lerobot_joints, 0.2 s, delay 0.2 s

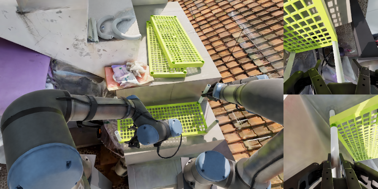R joints -108 -101 -130 -37 136 91, 433 -390 194, 24 67 -70, -94 33 -1, 19. L joints -146 -101 -124 -81 120 32, 167 57 164, 13 70 -70, -99 16 -2, 70. Camera -153 -29 1019, 57 2 -82, 3 -100 0
{"right_j1.pos": -108.1, "right_j2.pos": -101.5, "right_j3.pos": -129.6, "right_j4.pos": -37.0, "right_j5.pos": 135.7, "right_j6.pos": 90.6, "right_grip.pos": 22, "left_j1.pos": -146.1, "left_j2.pos": -100.7, "left_j3.pos": -123.7, "left_j4.pos": -81.5, "left_j5.pos": 119.6, "left_j6.pos": 31.7, "left_grip.pos": 80}

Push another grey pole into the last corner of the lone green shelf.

{"right_j1.pos": -108.3, "right_j2.pos": -102.1, "right_j3.pos": -130.3, "right_j4.pos": -35.1, "right_j5.pos": 135.8, "right_j6.pos": 90.4, "right_grip.pos": 0, "left_j1.pos": -146.1, "left_j2.pos": -100.7, "left_j3.pos": -123.7, "left_j4.pos": -81.5, "left_j5.pos": 119.6, "left_j6.pos": 31.7, "left_grip.pos": 80}
